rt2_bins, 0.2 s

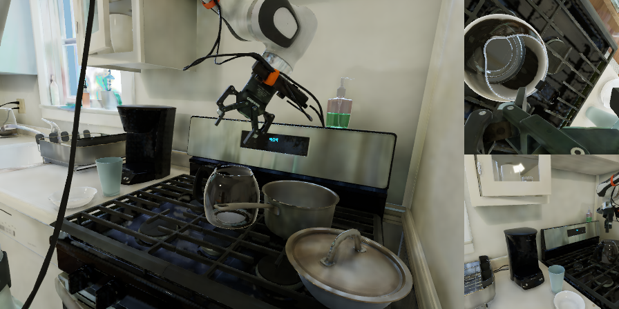R 494 -138 296, -32 41 -85, -54 66 52, 88. Camera -85 -459 389, 86 46 -21, 48 -87 4

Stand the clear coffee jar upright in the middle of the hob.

0 128 128 128 128 127 128 1
